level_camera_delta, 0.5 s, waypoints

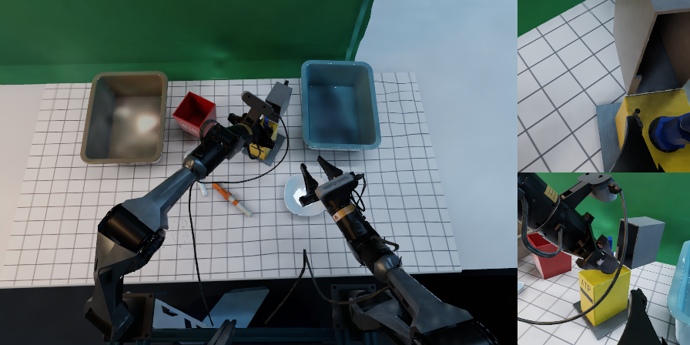R 138 689 258, -44 14 89, 90 0 45, 39. L 20 754 397, 41 73 55, 81 0 -59, 41. Camera 878, 1 94 33, 100 -1 0

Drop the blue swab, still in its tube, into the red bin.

R500500500500500500501 L507495501503501498501
